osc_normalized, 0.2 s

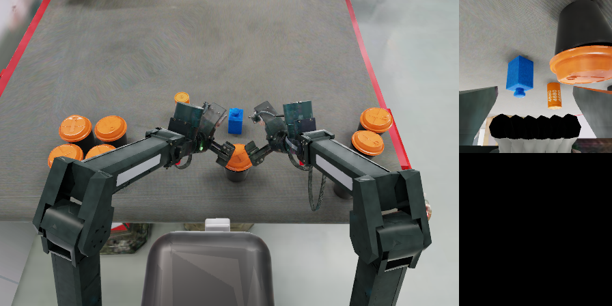R 494 -88 130, 54 44 -72, -63 78 0, 86. L 490 35 130, 56 -41 -72, 59 81 0, 87. Camera -17 -1 842, 55 0 -84, 2 -100 2

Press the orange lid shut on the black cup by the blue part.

[-0.013, -0.007, -0.094, -0.005, 0.008, -0.002, -1.00, -0.010, 0.012, -0.093, 0.009, 0.012, 0.010, -1.00]
